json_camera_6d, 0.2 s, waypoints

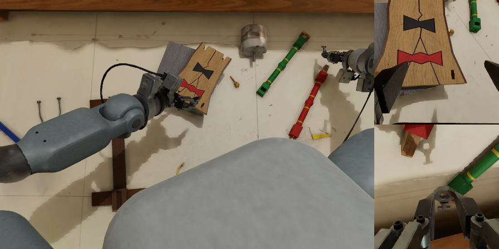R 503 -253 1185, -20 -30 93, -98 1 -21, 24. L 8 -105 1033, 55 -26 79, 79 49 -38, 85. Camera 1203, 0 -22 -98
{"right": {"position": [0.503, -0.253, 1.185], "rotation": [-0.054, 0.953, 0.299, -0.977, 0.011, -0.211], "gripper": 0.024}, "left": {"position": [0.008, -0.105, 1.033], "rotation": [0.288, -0.832, -0.473, 0.786, 0.488, -0.380], "gripper": 0.085}}

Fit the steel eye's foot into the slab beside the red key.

{"right": {"position": [0.487, -0.256, 1.161], "rotation": [-0.148, 0.954, 0.262, -0.962, -0.078, -0.261], "gripper": 0.000}, "left": {"position": [-0.002, -0.092, 1.034], "rotation": [0.228, -0.836, -0.499, 0.755, 0.476, -0.451], "gripper": 0.095}}
